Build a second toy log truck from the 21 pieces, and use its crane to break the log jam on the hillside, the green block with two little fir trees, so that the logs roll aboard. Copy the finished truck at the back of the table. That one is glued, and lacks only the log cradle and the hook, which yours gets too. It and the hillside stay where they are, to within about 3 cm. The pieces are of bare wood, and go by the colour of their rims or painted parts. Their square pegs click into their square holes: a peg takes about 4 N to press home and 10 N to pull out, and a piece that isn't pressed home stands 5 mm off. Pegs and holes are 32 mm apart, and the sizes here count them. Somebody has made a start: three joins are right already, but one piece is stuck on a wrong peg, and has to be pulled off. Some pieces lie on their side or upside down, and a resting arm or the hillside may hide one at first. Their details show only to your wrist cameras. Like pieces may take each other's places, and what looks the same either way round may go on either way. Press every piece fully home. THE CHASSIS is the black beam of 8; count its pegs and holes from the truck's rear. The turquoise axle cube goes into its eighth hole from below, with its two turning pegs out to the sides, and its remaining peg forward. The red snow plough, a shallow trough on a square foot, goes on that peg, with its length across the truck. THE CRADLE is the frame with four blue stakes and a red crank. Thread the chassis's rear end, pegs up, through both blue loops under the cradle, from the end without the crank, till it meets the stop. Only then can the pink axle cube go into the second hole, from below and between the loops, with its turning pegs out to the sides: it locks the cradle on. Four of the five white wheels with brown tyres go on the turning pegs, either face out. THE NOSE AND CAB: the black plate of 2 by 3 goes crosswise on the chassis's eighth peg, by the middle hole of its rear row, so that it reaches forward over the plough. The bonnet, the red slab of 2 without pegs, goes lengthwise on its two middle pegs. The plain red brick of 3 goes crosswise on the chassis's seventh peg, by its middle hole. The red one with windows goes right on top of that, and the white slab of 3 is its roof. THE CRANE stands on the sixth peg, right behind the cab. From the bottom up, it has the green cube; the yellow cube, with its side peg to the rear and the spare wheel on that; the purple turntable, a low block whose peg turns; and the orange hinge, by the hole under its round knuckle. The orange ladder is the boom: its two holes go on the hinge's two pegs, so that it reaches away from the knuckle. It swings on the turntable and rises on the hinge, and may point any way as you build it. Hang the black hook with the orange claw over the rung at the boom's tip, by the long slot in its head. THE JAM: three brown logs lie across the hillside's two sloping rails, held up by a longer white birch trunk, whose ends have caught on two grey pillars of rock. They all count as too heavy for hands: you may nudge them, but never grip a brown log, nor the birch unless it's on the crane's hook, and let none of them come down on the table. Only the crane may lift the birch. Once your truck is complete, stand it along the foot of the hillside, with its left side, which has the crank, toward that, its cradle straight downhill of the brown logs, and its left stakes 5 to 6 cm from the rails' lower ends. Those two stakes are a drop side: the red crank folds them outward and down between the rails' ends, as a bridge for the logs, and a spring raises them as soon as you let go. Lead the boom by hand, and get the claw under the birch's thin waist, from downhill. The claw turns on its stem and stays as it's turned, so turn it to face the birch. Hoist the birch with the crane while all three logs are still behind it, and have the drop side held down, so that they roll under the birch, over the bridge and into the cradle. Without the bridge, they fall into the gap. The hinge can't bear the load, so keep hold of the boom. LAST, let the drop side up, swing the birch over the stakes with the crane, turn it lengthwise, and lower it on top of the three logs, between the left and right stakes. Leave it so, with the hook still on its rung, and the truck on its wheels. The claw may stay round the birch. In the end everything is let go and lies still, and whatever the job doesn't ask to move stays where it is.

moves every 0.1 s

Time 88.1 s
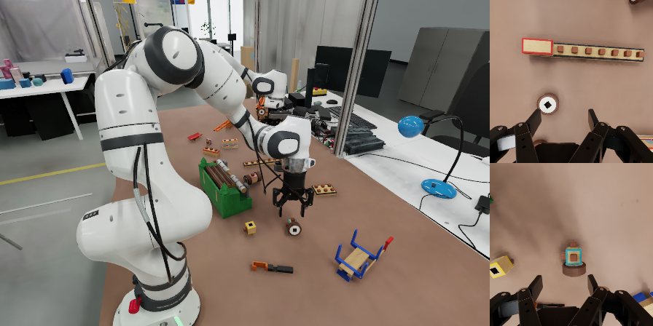C533 R543665407499597474600501501076e455531383 L540662561494599489404491472076e429559575

R516502503498497498500 L521517519508506496500
R515501504498497498500 L518516518508505497500
R514501505498498498500 L516515517507504498500
R514501505498498498500 L514514516507503498500
R514501505498498498500 L514514515506503498500
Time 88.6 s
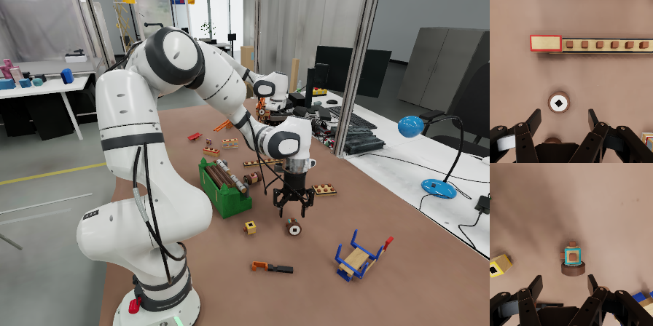C533 R543665407499596474600501502076e455531384 L544664563498600494403497476076e430562574

R514501504498498498500 L513514515506503498500
R514501504498498498500 L512514515506503499500
R513501503 L509513514505503499500
R510502503 L508512513505502500500
R509501503 L506511512504502500500
